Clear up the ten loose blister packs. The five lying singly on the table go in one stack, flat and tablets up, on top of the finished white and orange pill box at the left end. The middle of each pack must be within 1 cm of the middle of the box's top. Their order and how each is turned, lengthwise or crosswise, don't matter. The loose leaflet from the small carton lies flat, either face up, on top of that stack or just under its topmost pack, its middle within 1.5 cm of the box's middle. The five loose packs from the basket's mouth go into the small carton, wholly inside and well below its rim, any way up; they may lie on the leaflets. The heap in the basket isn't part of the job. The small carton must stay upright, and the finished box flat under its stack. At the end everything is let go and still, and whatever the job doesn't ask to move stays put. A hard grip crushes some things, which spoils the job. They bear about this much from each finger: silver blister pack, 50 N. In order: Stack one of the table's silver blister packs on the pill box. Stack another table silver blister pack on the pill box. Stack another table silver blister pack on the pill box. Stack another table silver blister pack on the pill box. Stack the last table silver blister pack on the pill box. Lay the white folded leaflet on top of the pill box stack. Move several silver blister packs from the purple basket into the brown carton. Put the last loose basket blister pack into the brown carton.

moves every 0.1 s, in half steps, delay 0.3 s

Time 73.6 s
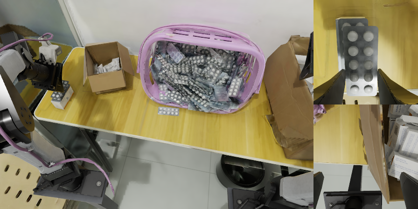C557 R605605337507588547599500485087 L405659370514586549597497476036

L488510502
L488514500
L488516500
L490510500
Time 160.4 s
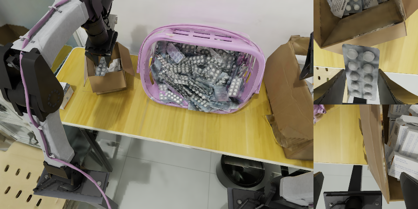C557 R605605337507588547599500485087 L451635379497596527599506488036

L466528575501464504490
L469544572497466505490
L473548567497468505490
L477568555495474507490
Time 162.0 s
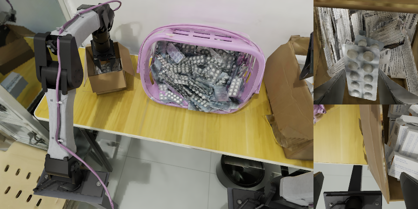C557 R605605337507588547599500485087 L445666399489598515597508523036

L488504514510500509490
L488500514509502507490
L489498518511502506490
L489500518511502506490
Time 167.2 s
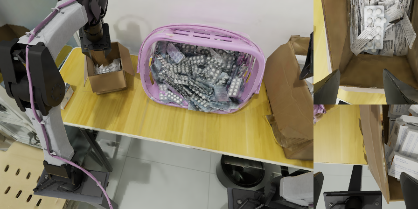C557 R605605337507588547599500485087 L443640394481589542597511521049

L512498498
L512498498
L510498498
L510498498
L510498500
L508498501
L508498501
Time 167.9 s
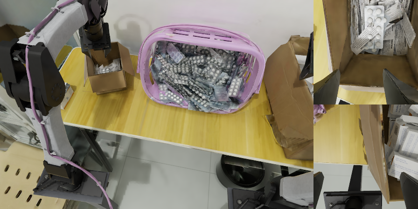C557 R605605337507588547599500485087 L444639393481589542597511521049

L508500501
L508500499
L508500499
L508500499
L508500499
L508500499
L508500499
L506500501
L504502501
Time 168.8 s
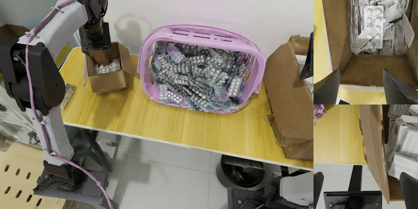C557 R605605337507588547599500485087 L444639393481589542597511521049

L502504502
L502504502
L502504500
L502504500
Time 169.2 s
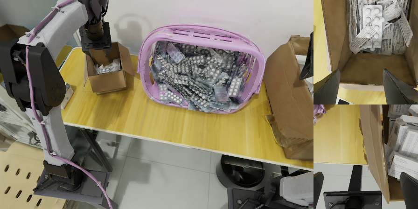C557 R605605337507588547599500485087 L444639393481589542597511521049

L502506500
L502506500
L502506500
L502506500
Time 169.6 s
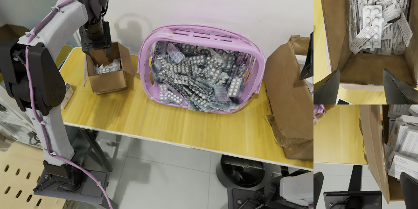C557 R605605337507588547599500485087 L444638393481589542597511521049

L502506500
L502506500
L502506500
L502506500
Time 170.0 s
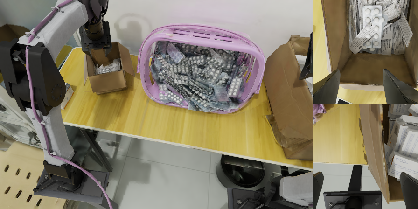C557 R605605337507588547599500485087 L444638393481589542597511521049

L502506500
L502504500
L502504500
L502504500
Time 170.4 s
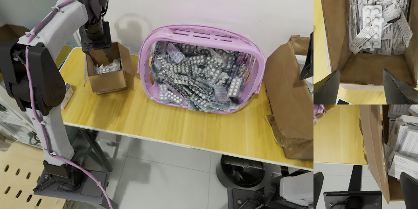C557 R605605337507588547599500485087 L444638393481589542597510521049

done
